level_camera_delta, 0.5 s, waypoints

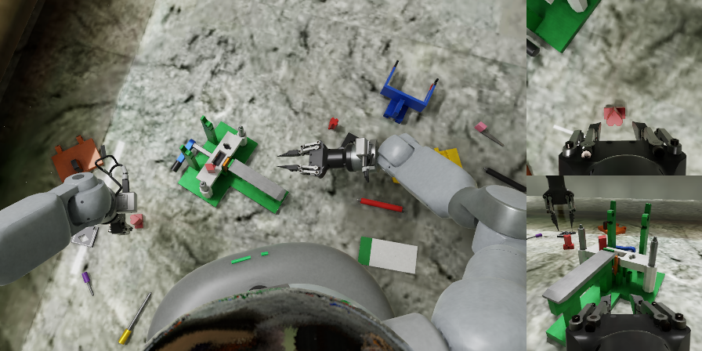R 47 1169 327, -91 41 6, 7 -1 100, 26. L -336 1184 180, 2 100 3, 10 3 -100, 44. Camera 1261, 0 97 24, 100 0 0

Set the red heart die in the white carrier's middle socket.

R505500506501501499499 L499503504496498503499
